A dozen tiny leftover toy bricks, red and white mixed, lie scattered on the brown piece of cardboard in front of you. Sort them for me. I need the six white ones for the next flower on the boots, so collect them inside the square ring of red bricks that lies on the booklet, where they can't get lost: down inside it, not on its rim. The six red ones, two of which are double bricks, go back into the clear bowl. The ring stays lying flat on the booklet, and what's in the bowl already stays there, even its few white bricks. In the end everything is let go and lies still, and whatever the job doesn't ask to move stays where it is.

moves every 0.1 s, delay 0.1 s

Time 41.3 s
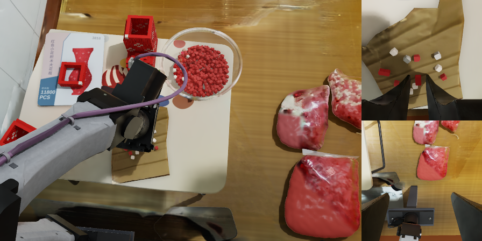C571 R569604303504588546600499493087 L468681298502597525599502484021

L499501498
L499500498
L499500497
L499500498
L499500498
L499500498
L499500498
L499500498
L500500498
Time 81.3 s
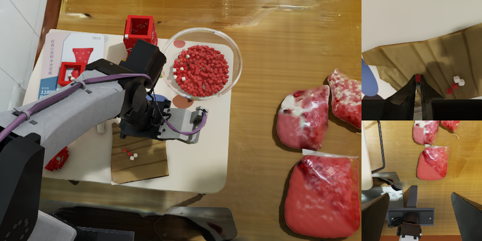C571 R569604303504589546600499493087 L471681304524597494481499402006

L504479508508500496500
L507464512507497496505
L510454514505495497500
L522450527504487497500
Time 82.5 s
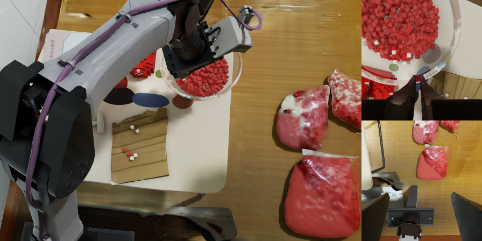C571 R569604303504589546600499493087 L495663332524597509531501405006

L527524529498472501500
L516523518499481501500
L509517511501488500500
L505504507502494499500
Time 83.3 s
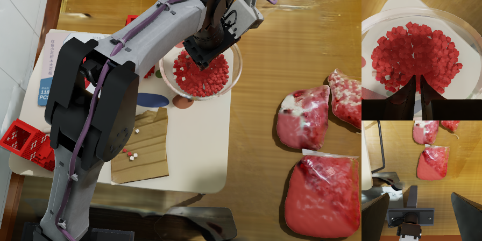C571 R569604303504589546600499493087 L503674341520597513556499417006

hold
hold
hold
L500499500500500501514
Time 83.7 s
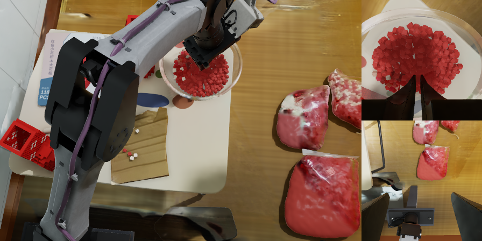C571 R569604303504589546600499493087 L503674341520597513557500418006

L500500500500500501514
L502490503502500499509
L503480505504500497500
L499468501504502497500
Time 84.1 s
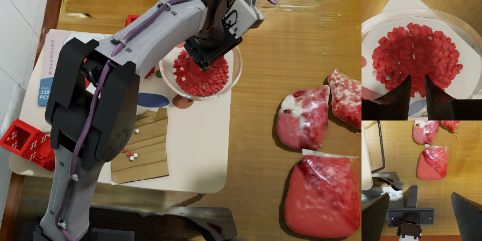C571 R569604303504589546600499493087 L503674341520597514557500418019

L495457496504505497500
L483451483505515497500
L473450473506524496500
L461463460504532497500
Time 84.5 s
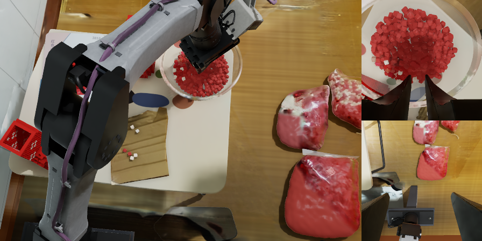C571 R569604303504589546600499493087 L500667336519597512552501414019

L457478455502535497500
L454491455501537498500
L456496456501538497500
L458500457501539496500
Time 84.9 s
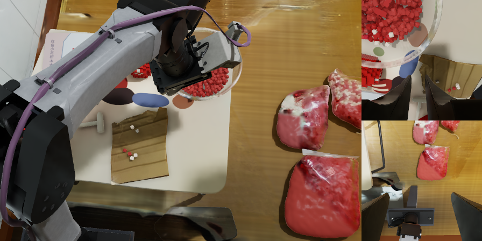C571 R569604303504589546600499493087 L485662320521598504522500403019

L459503457501539496500
L459509457501538496500
L460514457501538495500
L466521463501534495500
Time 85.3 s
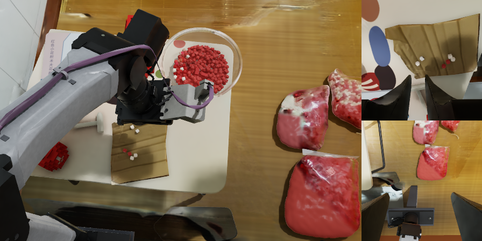C571 R569604303504589546600499493087 L470665304521598495488497401019

L473526469501531495500
L486524482501522495500
L495519492502514495500
L501509499502508495500
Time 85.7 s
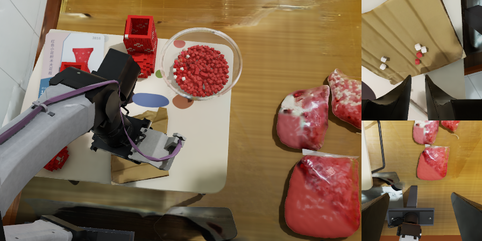C571 R569604303504589546600499493087 L460674294519597488462496407019

L501503498500505496500
L502500499500503496500
L502499499500501496500
L502499498500501496500
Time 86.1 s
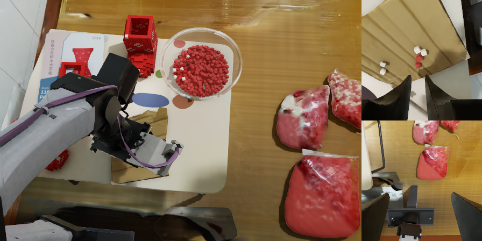C571 R569604303504589546600499493087 L460676294520597488458497409019

L502499498500501496500
L502499499500501496500
L502498500
L502498500
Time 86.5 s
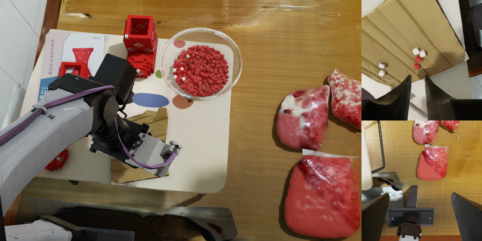C571 R569604303504589546600499493087 L460676294522597487457498410019

hold
hold
hold
hold
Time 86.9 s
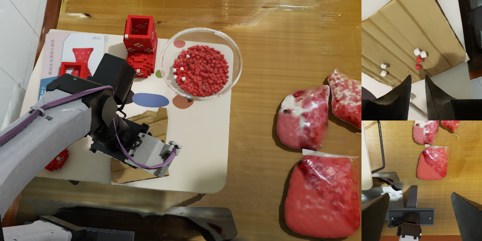C571 R569604303504589546600499493087 L461676294524596487457499410019

L500506501
L502512501
L501515500
L499517497497499502500
L498513496496499502500
